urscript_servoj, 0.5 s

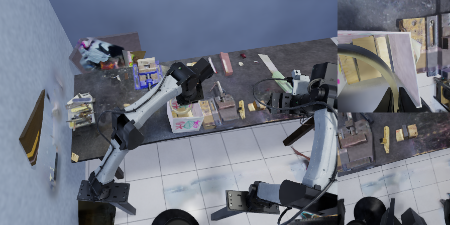R joints -13 77 99 -85 -7 -10, 275 -350 311, 48 3 -88, 0 -100 -3, 98. L joints -46 130 142 -83 -5 -56, 352 -37 201, 28 -17 -94, 14 -97 22, 7. Camera -142 26 927, 51 3 -86, 7 -100 0
servoj([-0.2205, 1.3406, 1.7338, -1.4775, -0.1255, -0.1782]) # right
rq_move(0) # right
servoj([-0.8073, 2.2645, 2.4718, -1.4512, -0.0879, -0.9708]) # left
rq_move(236) # left

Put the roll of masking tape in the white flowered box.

servoj([-0.8235, 2.3343, 2.6093, -1.5005, -0.1098, -0.9825]) # left
rq_move(255) # left
